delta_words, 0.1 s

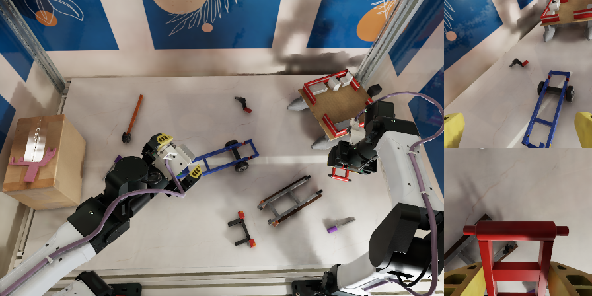R 342 777 365, -10 98 15, 97 13 -21, 45. L -90 633 327, 53 34 78, 70 34 -63, 84. Camera 905, 0 88 48, 100 0 0

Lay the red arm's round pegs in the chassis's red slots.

R left 45 up 13 near 11 tipnear 1 cw 9 tipleft 8 close 45 L right 29 down 17 near 16 tipnear 5 cw 10 tipleft 4 open 1
